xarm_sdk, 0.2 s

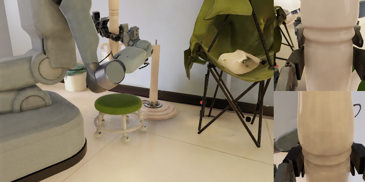R 360 48 589, 2 96 29, 97 -8 21, 60. L 364 29 560, -2 -96 -29, -98 8 -20, 60. Camera -324 -976 591, 62 72 -29, 76 -65 1
right.set_servo_cartesian([360.0, 48.4, 588.8, 35.9, -69.2, -128.7])
right.set_gripper_position(502)
left.set_servo_cartesian([364.4, 28.9, 560.4, -144.6, -69.4, -128.3])
left.set_gripper_position(501)

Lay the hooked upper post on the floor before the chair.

right.set_servo_cartesian([359.2, 49.1, 589.6, 35.9, -69.2, -128.7])
right.set_gripper_position(164)
left.set_servo_cartesian([364.2, 28.6, 560.7, -144.7, -69.4, -128.2])
left.set_gripper_position(701)
